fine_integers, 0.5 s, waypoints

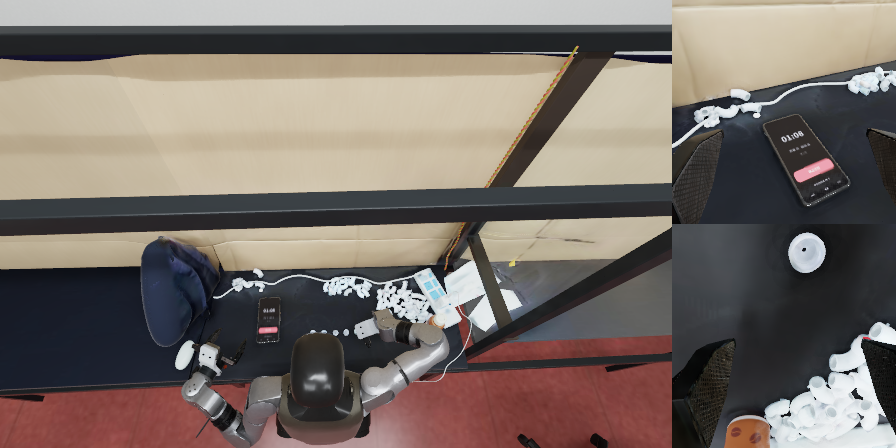R 222 -203 55, 12 -10 -99, 95 29 9, 70. L 168 273 184, 89 -38 -23, -39 -92 4, 82. Camera -81 -13 1233, 53 -3 -85, -1 -100 2
22203,-20317,5527,17892,23898,-99,6978,16807,27339,18427,22337,-4122,17465,8220

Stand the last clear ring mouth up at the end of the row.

22247,-23702,8427,21568,23228,3734,7933,16799,27339,18443,22340,-4134,17469,8220
